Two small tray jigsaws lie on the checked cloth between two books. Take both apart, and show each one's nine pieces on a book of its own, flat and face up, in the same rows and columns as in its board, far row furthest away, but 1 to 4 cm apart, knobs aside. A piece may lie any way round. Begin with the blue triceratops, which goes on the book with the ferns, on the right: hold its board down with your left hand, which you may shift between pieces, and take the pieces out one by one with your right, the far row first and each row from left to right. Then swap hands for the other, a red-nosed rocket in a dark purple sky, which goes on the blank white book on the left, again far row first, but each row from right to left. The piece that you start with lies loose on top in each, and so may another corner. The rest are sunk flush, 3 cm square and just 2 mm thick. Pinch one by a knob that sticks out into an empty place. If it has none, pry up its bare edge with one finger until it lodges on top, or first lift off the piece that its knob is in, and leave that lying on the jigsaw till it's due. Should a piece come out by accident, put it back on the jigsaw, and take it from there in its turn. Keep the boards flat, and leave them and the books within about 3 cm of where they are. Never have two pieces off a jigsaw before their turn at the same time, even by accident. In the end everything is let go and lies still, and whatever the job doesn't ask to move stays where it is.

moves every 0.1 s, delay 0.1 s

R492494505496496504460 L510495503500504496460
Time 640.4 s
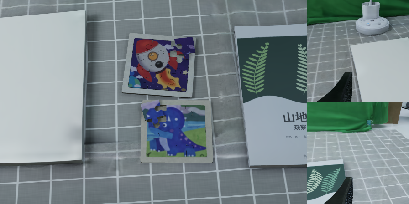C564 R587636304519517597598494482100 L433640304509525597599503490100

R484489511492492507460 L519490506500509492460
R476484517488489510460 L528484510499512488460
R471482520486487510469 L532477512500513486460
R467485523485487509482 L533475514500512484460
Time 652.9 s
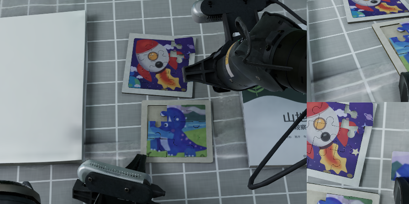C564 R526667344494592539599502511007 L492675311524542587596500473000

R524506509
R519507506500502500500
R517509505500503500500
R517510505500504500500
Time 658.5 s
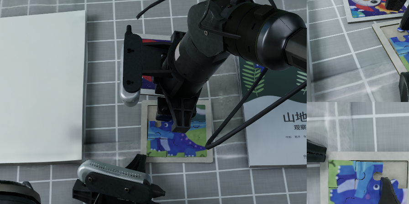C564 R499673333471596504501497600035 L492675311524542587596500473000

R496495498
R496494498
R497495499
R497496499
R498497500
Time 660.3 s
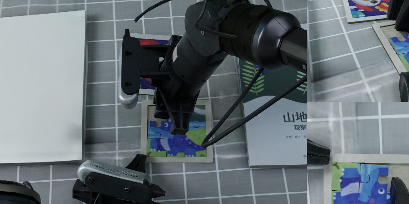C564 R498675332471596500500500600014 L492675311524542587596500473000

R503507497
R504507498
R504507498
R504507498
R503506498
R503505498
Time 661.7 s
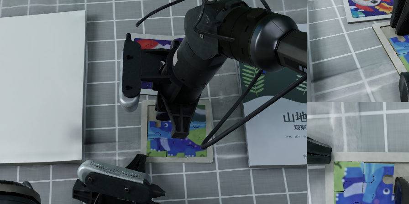C564 R499677331472596499501502600007 L492675311524542587596500473000

R498491501
R497484502503500503500
R496476504505500504500
R496478505505500504500
R496485505503500503500
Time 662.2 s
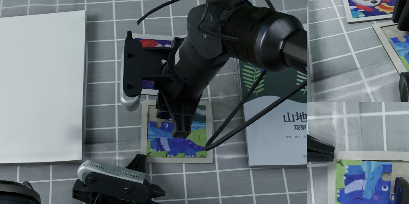C564 R499674331471596501501500600007 L492675311524542587596500473000

R497491504
R497493503
R496493503
R496493503
R497493503
R497494503
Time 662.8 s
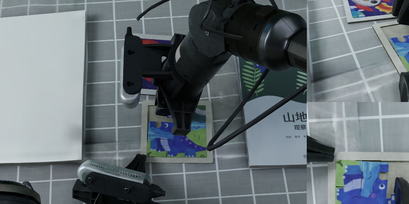C564 R499672331470595502501498600007 L492675311524542587596500473000

R497495503
R498497502
R499498501
hold
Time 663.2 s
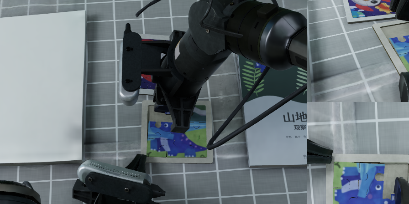C564 R498671332469595503501497600007 L492675311524542587596500473000

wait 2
R511496506
R522491512500499499500
R534491517
R540494519
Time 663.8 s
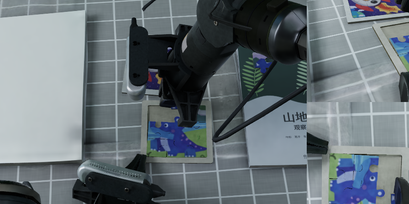C564 R503669335469595503500497600007 L492675311524542587596500473000

R538497518500499499500
R539500515
R540502513
R538503512497499499500
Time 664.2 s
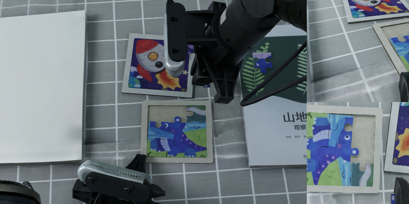C564 R515667342469595504499495600007 L492675311524542587596500473000

R539504512497499499500
R540505513
R536505513
R537506514
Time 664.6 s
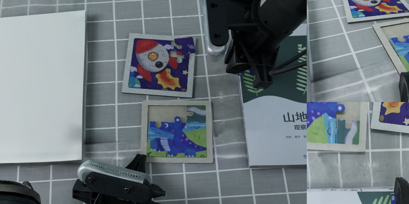C564 R527666346470595503498496600007 L492675311524542587596500473000

R537508514498499499500
R536509513
R524508507
R520510504
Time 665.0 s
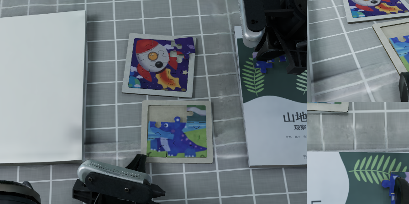C564 R539667352470595503497496600007 L492675311524542587596500473000

R518512503
R519513504
R517512503498500499500
R514510503
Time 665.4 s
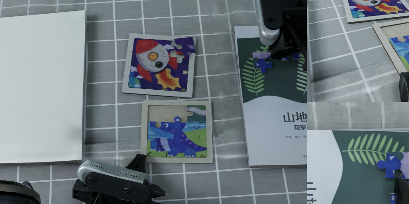C564 R544669353470595503497496600007 L492675311524542587596500473000

R510508501
R507510499497500499500
R505513497496500499500
R504514496495500499500
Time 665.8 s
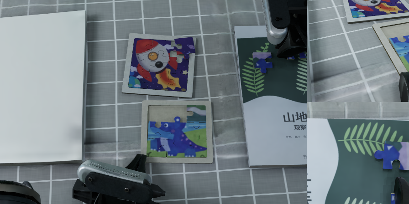C564 R545671354470595502496497600007 L492675311524542587596500473000

R504515496495500499500
R504512496496500499500
R504509497497500499500
R504507497
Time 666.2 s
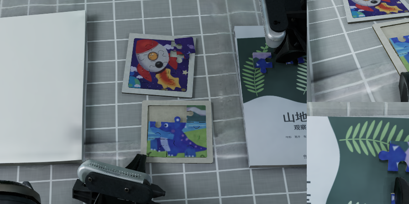C564 R545673353471596500496499600007 L492675311524542587596500473000

R504506497
R504506498
R504506498
R503505498
R502503498
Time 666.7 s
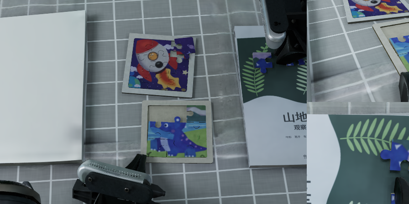C564 R546674353471596499496500600007 L492675311524542587596500473000

R501502499
R501502499
R501501499
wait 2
R500492502502500500529
R500483504505500501529
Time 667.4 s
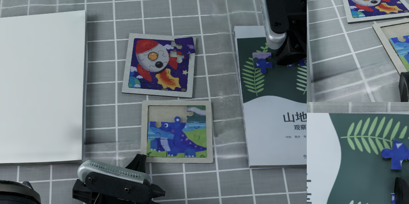C564 R546674353471596498496501600018 L492675311524542587596500473000

R497481503504507501517
R493482502504515501500
R488486498502521502500
R484490496501524502500
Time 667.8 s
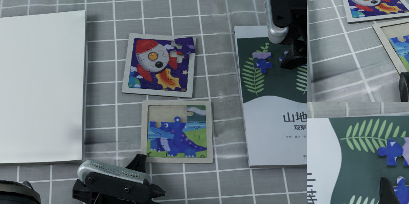C564 R546670352471596502508500600035 L492675311524542587596500473000

R479491496502525502500
R476492494502525502500
R473492492502525502500
R471492491502525502500
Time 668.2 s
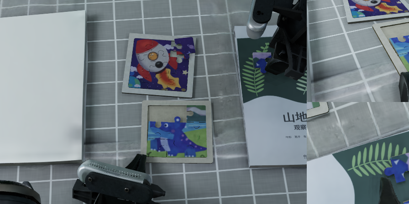C564 R540669349472596508534502594035 L492675311524542587596500473000

R469492490502525502500
R468493489502525502500
R467493488503525502500
R467494487503525502500
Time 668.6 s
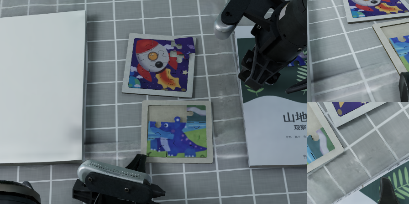C564 R530668344476596514558502581035 L492675311524542587596500473000

R467494487503525503500
R467495487503525503500
R467495487502525503500
R467495487502525503500
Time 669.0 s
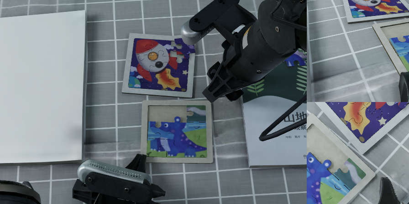C564 R521669339482596520578501563035 L492675311524542587596500473000

R468496487502525504500
R469497489503525504500
R477496495503517504500
R479497496503516504500
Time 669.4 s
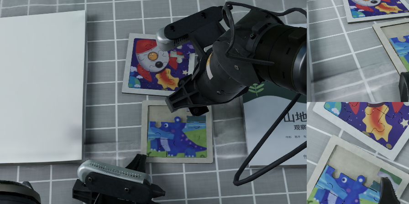C564 R513669334488596524592501540035 L492675311524542587596500473000

R480497496503515503500
R481498496502515503500
R483499495501514503500
R486499494501513503500
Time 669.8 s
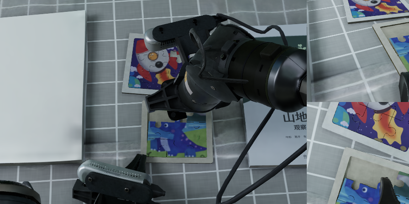C564 R508670332491596527597502525035 L492675311524542587596500473000

R488499495501513502500
R489499496501511502500
R490500497501512502500
R491501496501513502500
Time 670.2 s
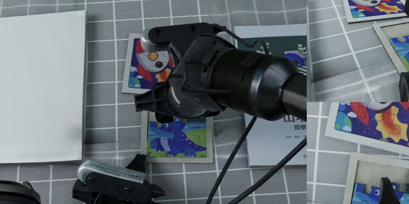C564 R506671331494596529599503511035 L492675311524542587596500473000

R491502496501514502500
R493500497501509502500
R494498499501504502500
R495497500
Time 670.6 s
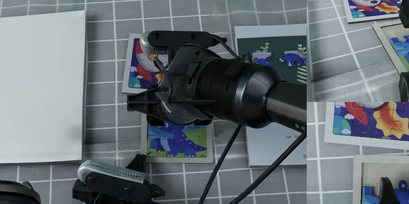C564 R505672330497596529600503499035 L492675311524542587596500473000

R495497500
R495497500
R495497500
R496497500
R497497500
R498498500
R499498500
hold
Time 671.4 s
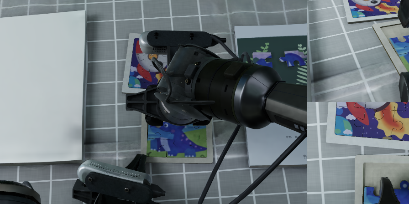C564 R505672330497595530600504499035 L492675311524542587596500473000

hold
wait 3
R501503499499500499479
R502507498499501498479
R503509498498500498490
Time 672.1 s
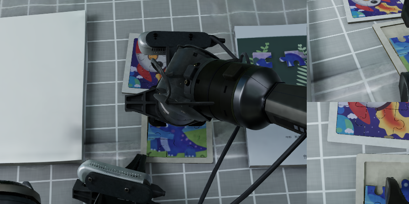C564 R504672330497595530600504499015 L492675311524542587596500473000

R503512498498500497500
R503514498498500497500
R504514497497500497500
R504513497498500497500
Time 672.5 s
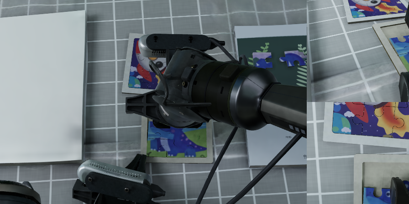C564 R505674330498596529600502499014 L492675311524542587596500473000

R503510497498500497500
R502508498
R502507498
R501506499
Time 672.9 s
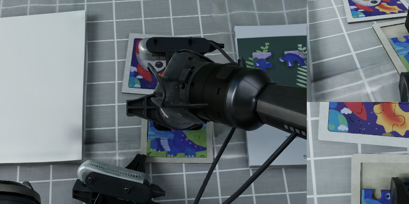C564 R505676329499596528600501499014 L492675311524542587596500473000

R502505499
R502505499
R501504499
R501503499
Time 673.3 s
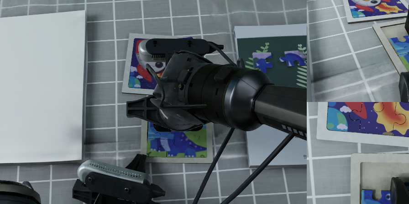C564 R505677329500596527600500499014 L492675311524542587596500473000

hold
hold
hold
R500500500500500500491
R500500500500500500491
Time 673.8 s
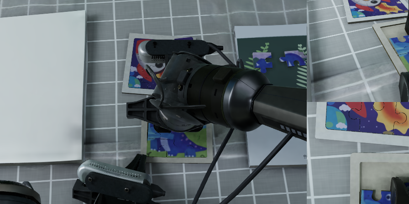C564 R505677329500596527600500499008 L492675311524542587596500473000

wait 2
R499495500501500501500
R498491501501500502500
R497484502503500504500
R495476503504500506500
R496480503503500505500
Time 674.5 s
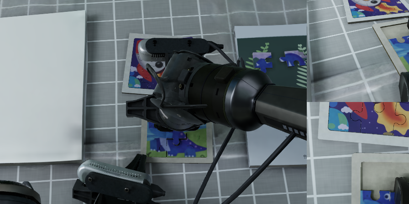C564 R505674330498596529600502499007 L492675311524542587596500473000

R498488501502500503500
R500494500
R500496500
R501496500
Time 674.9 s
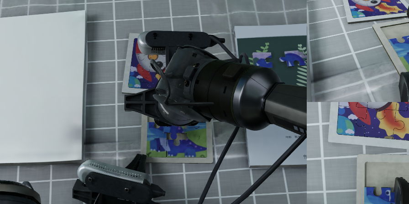C564 R504672330497595530600504499007 L492675311524542587596500473000

R501496500
R501497500
hold
hold
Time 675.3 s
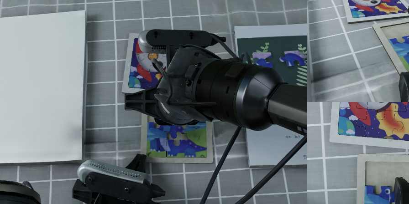C564 R504671330496595531600505499007 L492675311524542587596500473000

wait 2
R499500490499500499500
R498500481
R498500482
R499503482
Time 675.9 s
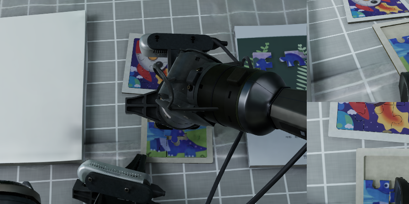C564 R504671326496595530600505499007 L492675311524542587596500473000

R500505483
R501506485499500498500
R499505487
R498503491
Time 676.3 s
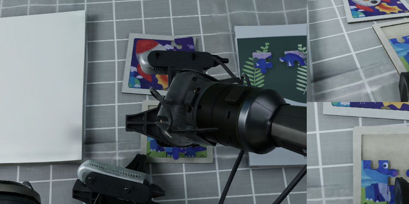C564 R505672321498596529600503498007 L492675311524542587596500473000

R499504494
R500506497500499498500
R500507499
R500509499499499498500
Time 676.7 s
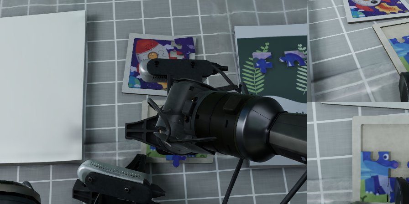C564 R505673320498596528600502498007 L492675311524542587596500473000

R500510498
R499508498
R499506499
R499505499
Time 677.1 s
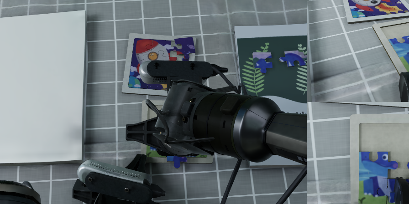C564 R505674320500596528600501498007 L492675311524542587596500473000

R499505499
R498505499
R499504499
R499502499
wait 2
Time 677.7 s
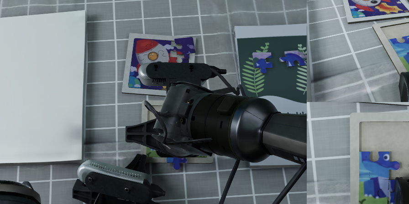C564 R505675319500596527600501498007 L492675311524542587596500473000

hold
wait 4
R498490502502500502528
R495481503503500504528
R496483503503492503517
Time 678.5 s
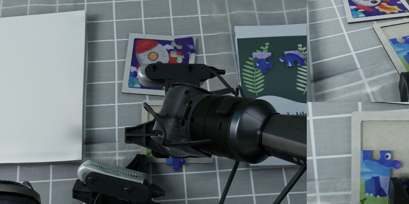C564 R505674320499596528600501499033 L492675311524542587596500473000

R497486502503484502500
R498491503502477501500
R500494503502476500500
R500495504501476501500
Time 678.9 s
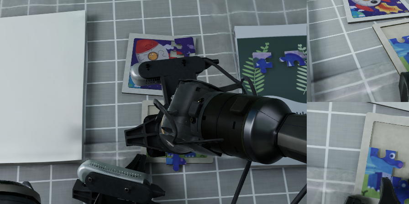C564 R504672320492595529598502520034 L492675311524542587596500473000

R500495504501476501500
R500495505501476501500
R500495504501476501500
R500495504502476501500
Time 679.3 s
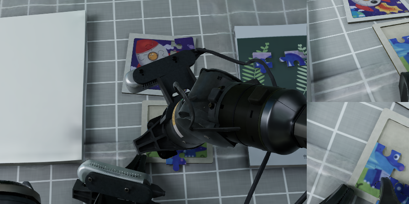C564 R504672321486595527590501544034 L492675311524542587596500473000

R500495505502476501500
R500495505502476501500
R501495506501476501500
R501495505501476501500
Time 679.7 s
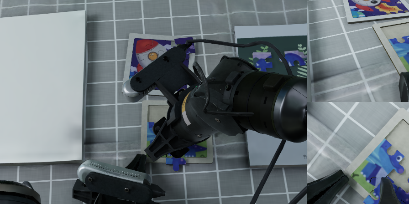C564 R505672322479595522571499570034 L492675311524542587596500473000

R501495505501475501500
R500495505502475501500
R500496504501476501500
R500496504501476501500
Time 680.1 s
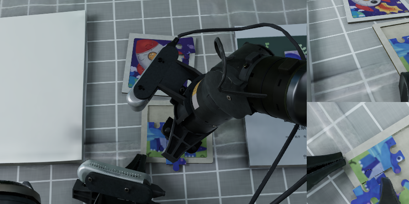C564 R505672324474595517548498588034 L492675311524542587596500473000

R500497504500476500500
R500497503500476500500
R500497502500476500500
R499498501500476500500
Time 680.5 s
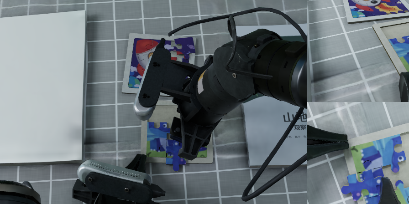C564 R506672324471595510522497598034 L492675311524542587596500473000

R499498501500476500500
R499497501500484501500
R499496501499492501500
R498496500
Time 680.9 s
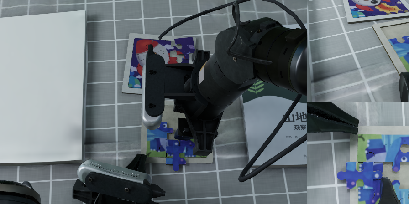C564 R506672325470595505501495600034 L492675311524542587596500473000

R498496501
R498496501
R498496501
R498497500
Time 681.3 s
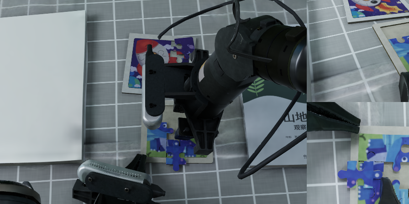C564 R505672325470595504501496600034 L492675311524542587596500473000

hold
hold
hold
hold
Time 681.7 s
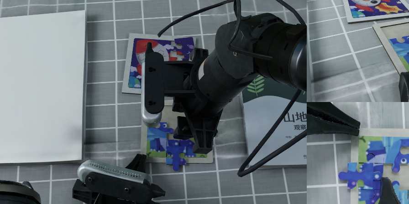C564 R505671325469595503501497600034 L492675311524542587596500473000

R501505500499500499479
R503509499498500499479
R503511498498500498490
R503511498
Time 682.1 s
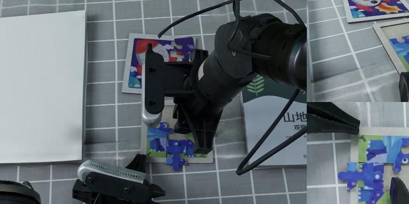C564 R505673325470595502501498600014 L492675311524542587596500473000

R503510497498500498500
R503511497498500498500
R504511497497500498500
R503509498
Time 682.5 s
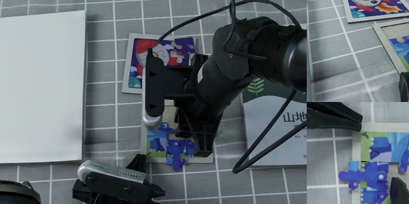C564 R506676324472596500501501600014 L492675311524542587596500473000

R502506498
R501503498
R501502499
R501502499
R501502499
R501502499
R501502499
R501502499
R501502498
R502502498
R502502498
R502502498
R502502498
R501501498499500499492
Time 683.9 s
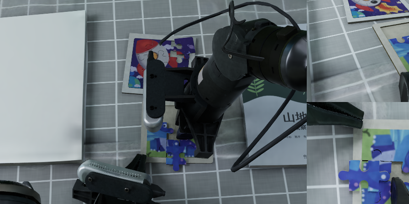C564 R506677324472596499501501600014 L492675311524542587596500473000

R501501499500501499492
hold
R501501498
R500496499501500500500
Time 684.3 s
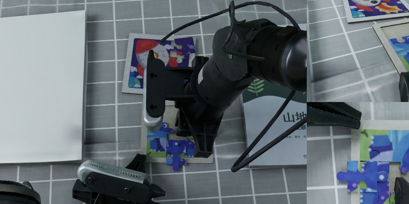C564 R506677324472596500502501600007 L492675311524542587596500473000

R499491501502499501500
R497484502503499502500
R495476505505499504500
R495478506505499504500
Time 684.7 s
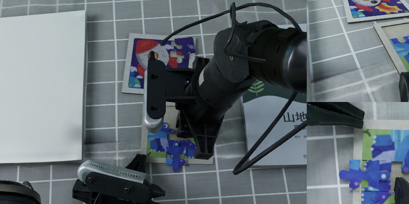C564 R506675324471596500502500600007 L492675311524542587596500473000

R496483506504500503500
R497489505503500502500
R497491505503500502500
R497490505503500502500
